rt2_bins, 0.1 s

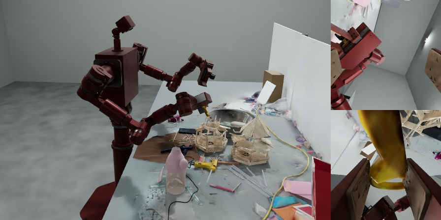R 531 -158 311, 32 84 -44, -87 7 -49, 27. L 537 -56 438, 18 -98 -8, 31 -2 95, 74. Base. Head 1 55. Camera 630 -1761 868, -18 92 -34, 98 19 0

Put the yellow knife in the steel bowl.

0 126 133 141 136 118 134 184 128 128 128 128 128 128 0 128 128 128 128 128
